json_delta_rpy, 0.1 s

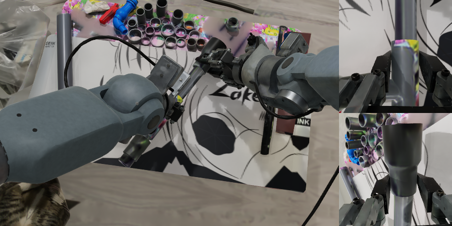R 605 -135 54, 55 45 -71, -51 -49 -70, 34. L 531 -47 56, 29 -29 -91, -76 -65 -4, 33. Camera 171 41 1043, 32 -7 -94, -22 -97 0

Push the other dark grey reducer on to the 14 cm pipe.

{"right": {"position": {"x": -2.0, "y": 2.5, "z": 0.7}, "rotation": {"roll": 0.8, "pitch": 0.3, "yaw": -0.1}, "grip": 0.00}, "left": {"grip": 0.00}}
